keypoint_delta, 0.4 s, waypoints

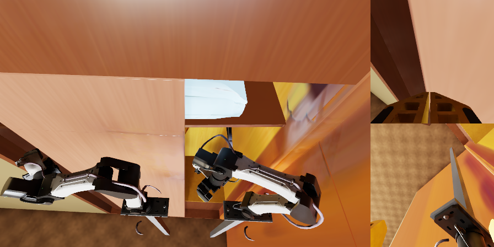R 114 834 229, -7 99 -9, 71 11 69, 94. L -551 741 304, -47 36 81, 87 3 49, 0. Camera 985, 0 84 54, 100 0 0

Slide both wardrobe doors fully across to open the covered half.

R497504492510497485501501493 L436512497515473515513475518
